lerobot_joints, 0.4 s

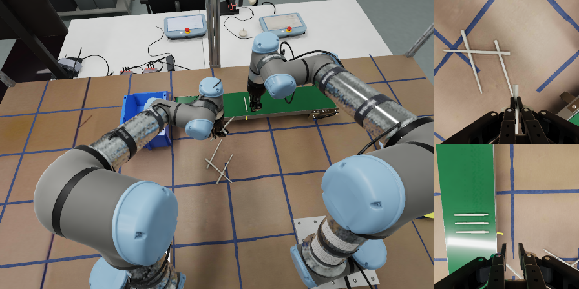R joints 101 -75 92 -109 -91 101, 563 -138 196, 0 0 -100, -100 -1 0, 22. L joints -113 -110 -102 -57 91 -157, 491 31 113, 0 0 -100, 71 71 0, 7. Camera 9 54 946, 46 -3 -89, -10 -100 -2
{"right_j1.pos": 100.6, "right_j2.pos": -74.5, "right_j3.pos": 91.9, "right_j4.pos": -109.2, "right_j5.pos": -90.9, "right_j6.pos": 101.4, "right_grip.pos": 25, "left_j1.pos": -112.8, "left_j2.pos": -109.8, "left_j3.pos": -102.0, "left_j4.pos": -57.1, "left_j5.pos": 90.7, "left_j6.pos": -157.1, "left_grip.pos": 8}

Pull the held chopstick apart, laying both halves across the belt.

{"right_j1.pos": 100.6, "right_j2.pos": -74.5, "right_j3.pos": 91.9, "right_j4.pos": -109.2, "right_j5.pos": -90.9, "right_j6.pos": 101.4, "right_grip.pos": 25, "left_j1.pos": -114.7, "left_j2.pos": -114.5, "left_j3.pos": -88.8, "left_j4.pos": -66.1, "left_j5.pos": 90.5, "left_j6.pos": -132.7, "left_grip.pos": 0}
